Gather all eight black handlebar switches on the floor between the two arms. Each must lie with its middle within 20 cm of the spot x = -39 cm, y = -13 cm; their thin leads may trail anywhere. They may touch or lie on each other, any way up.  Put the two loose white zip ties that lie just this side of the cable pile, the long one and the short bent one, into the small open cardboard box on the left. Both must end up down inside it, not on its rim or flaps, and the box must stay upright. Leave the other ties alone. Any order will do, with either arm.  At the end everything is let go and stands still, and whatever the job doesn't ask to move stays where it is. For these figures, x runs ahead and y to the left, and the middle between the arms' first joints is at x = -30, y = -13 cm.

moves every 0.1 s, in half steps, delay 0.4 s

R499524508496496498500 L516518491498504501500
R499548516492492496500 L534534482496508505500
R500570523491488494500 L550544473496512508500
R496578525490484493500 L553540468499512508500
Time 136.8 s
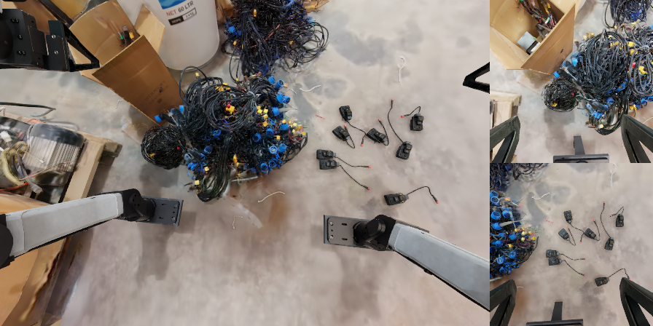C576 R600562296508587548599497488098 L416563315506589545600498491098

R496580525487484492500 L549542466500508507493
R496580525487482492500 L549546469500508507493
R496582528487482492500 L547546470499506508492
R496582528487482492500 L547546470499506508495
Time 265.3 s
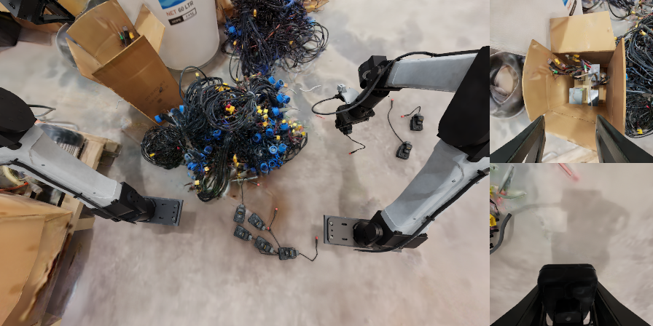C576 R588656321501600496596500528041 L394569358515584551568529433050

R456476441507484500490
R455478439506484501490
R455480439506486501490
R455482439506488501490
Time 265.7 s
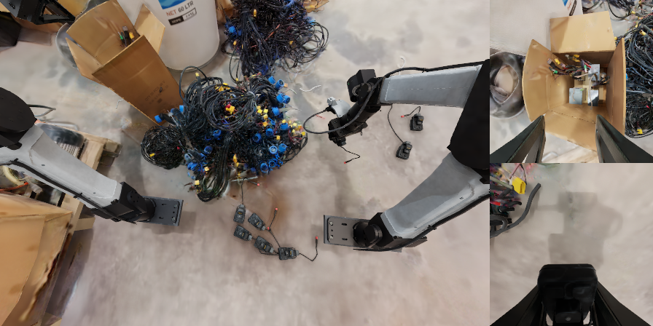C576 R580655309502600496593500536041 L394569358515584551568529433050

R455482439506488501490
R455482439506490501490
R455484439506490501490
R455486439504490502490
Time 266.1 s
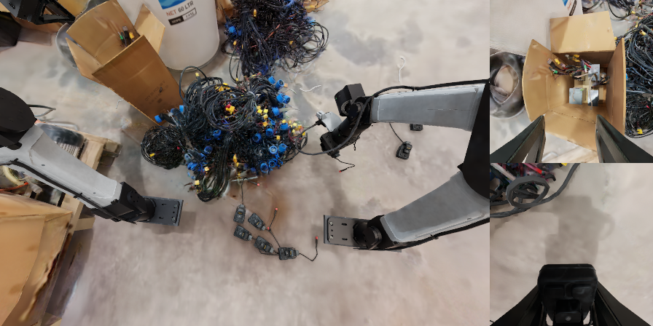C576 R571654296502600497588500547041 L394569358515584551568529433050

R453488437504490502490
R453488437504492502490
R452488439504492502490
R452488439504494502490
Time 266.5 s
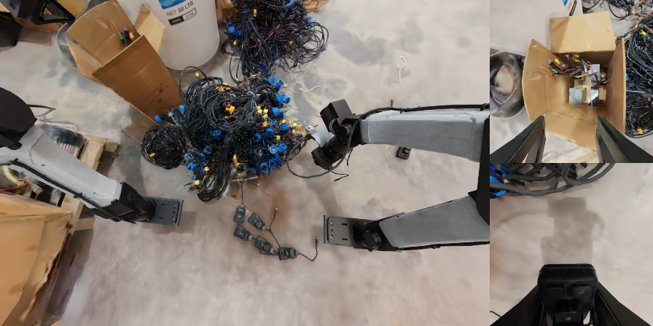C576 R563653286503600497584499554041 L394569358515584551568529433050

R453490437504494502490
R453490437505494504490
R453490437505494504490
R453490437502496503490
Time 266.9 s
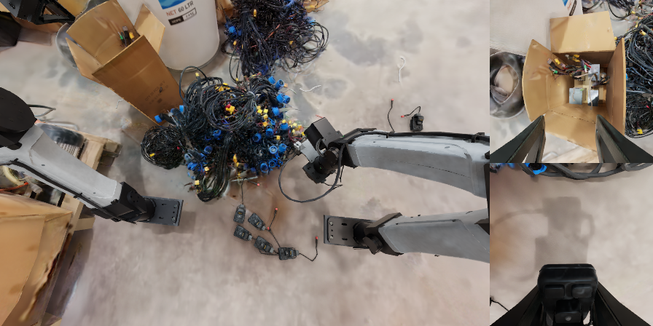C576 R555653274504600497578499562041 L394569358515584551568529433050

R455492436502496503490
R455492433502496503490
R457492432502496503490
R457492432502498503490
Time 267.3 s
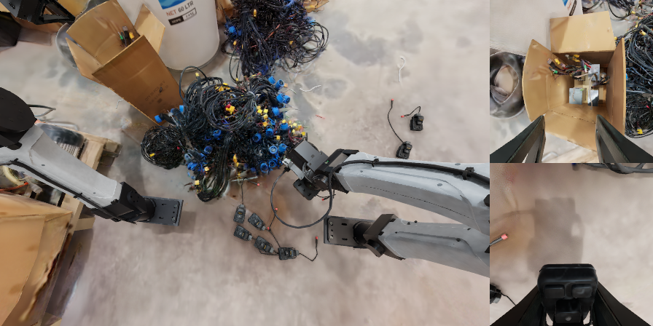C576 R547652263504600499572498569041 L394569358515584551568529433050

R459494431501498504490
R460494430501498504490
R460504433501498504490
R458512434500498503490
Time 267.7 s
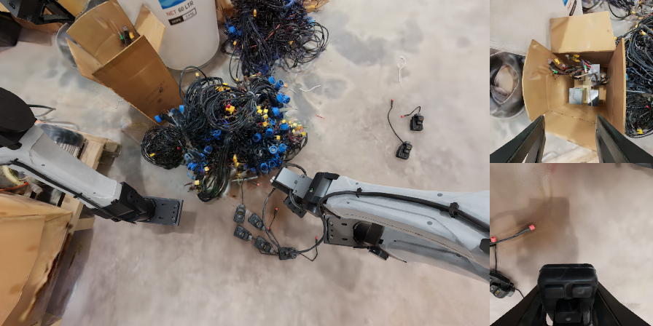C576 R539652250504600500565497576041 L394569358515584551568529433050

R462528439498498501490
R457538442500498503490
R458546447500498503490
R462550449500498503490
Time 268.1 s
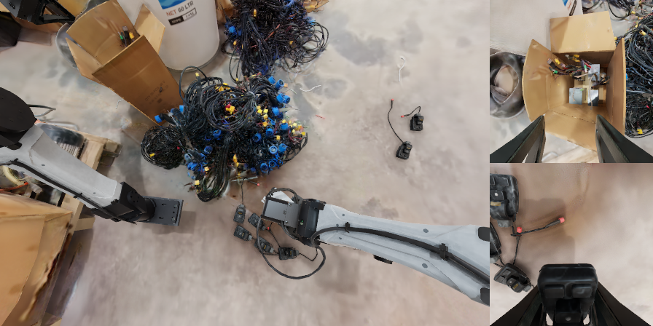C576 R534653239504600501560497580041 L394569358515584551568529433050

R469556458
R473556468498502501490
R480540480
R484534489
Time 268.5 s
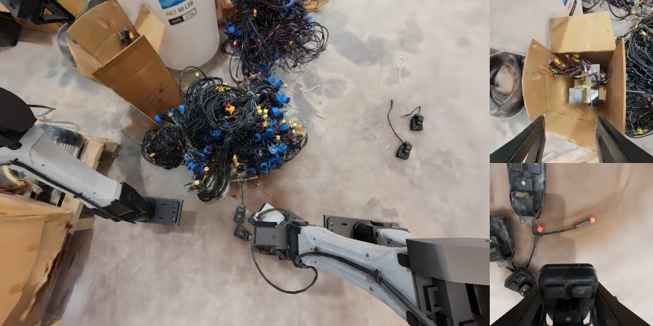C576 R529661229503600502555497583041 L394569358515584551568529433050

R482532493
R486532495
R489526496
R489518496
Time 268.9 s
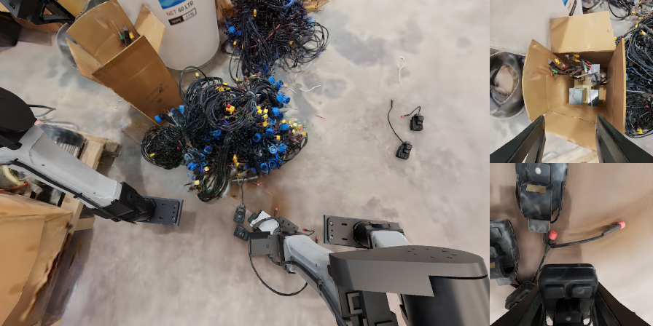C576 R527671224504600502555496584041 L394569358515584551568529433050

R486514495
R486514495
R488516497
R488516497
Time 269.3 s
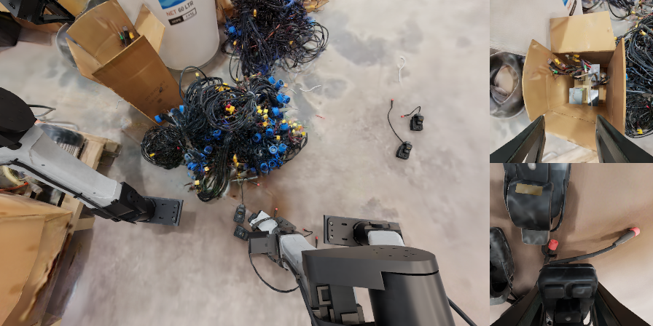C576 R526676224504600502555496583041 L394569358515584551568529433050

R489514498
R488508497
R488504497
R488502497
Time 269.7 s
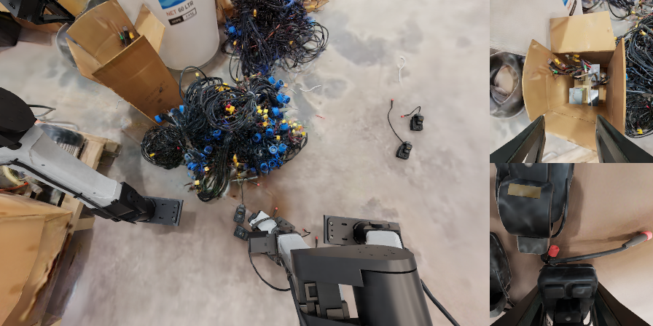C576 R526679224504600502555496583041 L394569358515584551568529433050

R488500497
R489500498498498501518
R489500498498498501518
R492500499498498501515
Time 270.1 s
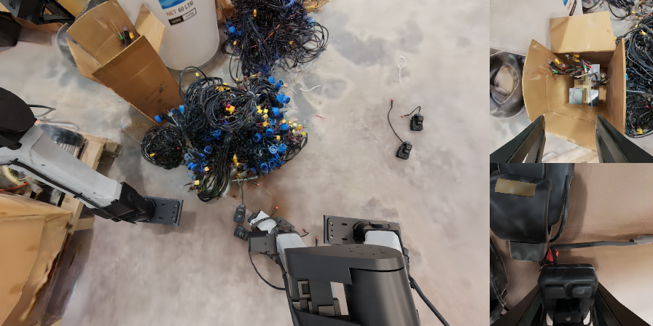C576 R526681224504600502555496583041 L394569358515584551568529433050

hold
hold
hold
hold
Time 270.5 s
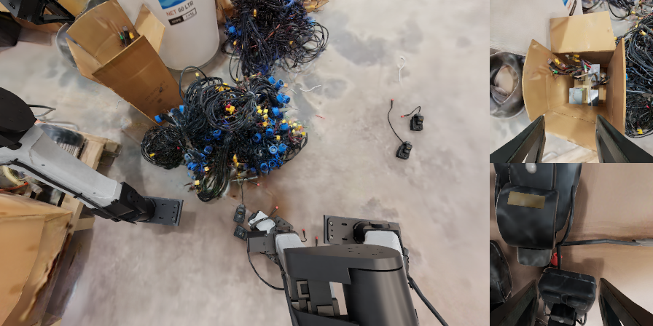C576 R525681224502600502555497583057 L394569358515584551568529433050

hold
hold
hold
R500472500
R501446502
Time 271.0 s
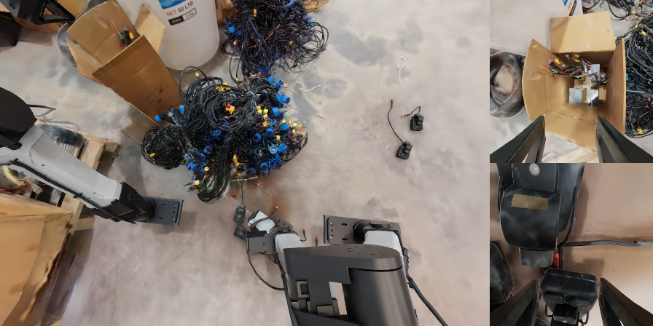C576 R524681224502600502555497584057 L394569358515584551568529433050

R498412514501506504500
R495392526500508510500
R513412548500514510500
R525440561500516507500
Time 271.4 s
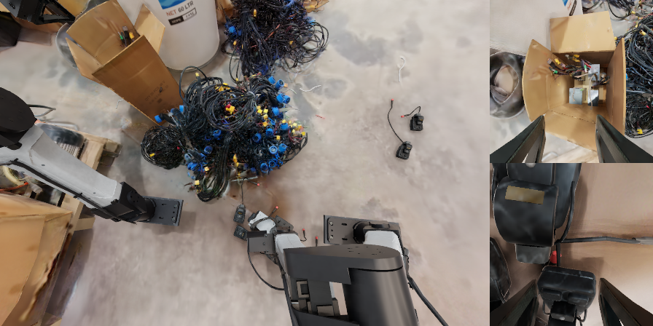C576 R526680224505600502554495584057 L394569358515584551568529433050

R541468569501516502500
R547480570500516500500
R545486571501516502500
R545490571501514502500
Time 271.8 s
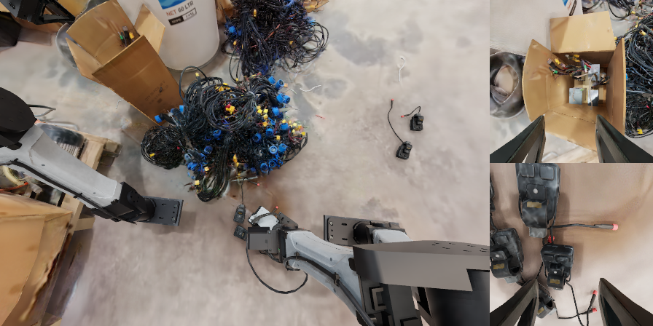C576 R526665228502600502559497581057 L394569358515584551568529433050

R547492570501514502500
R547494570501514502500
R549494569501512502500
R549494566501512502500
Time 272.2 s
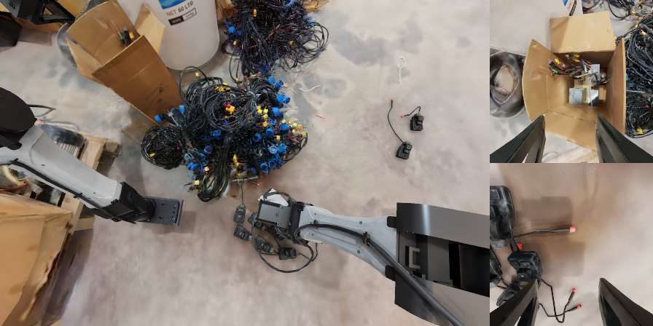C576 R532662241503600501569497572057 L394569358515584551568529433050

R552492563501512502500
R555492561501512502500
R559492556504512502500
R562492553504512502500
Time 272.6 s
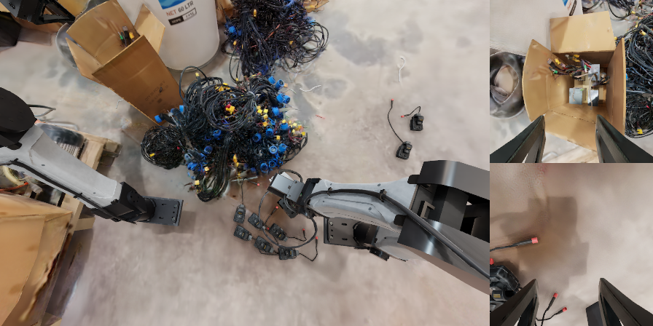C576 R540662254504600500579497562057 L394569358515584551568529433050

R567494547503512500500
R571494542503512500500
R575494537503512500500
R577494533503512500500
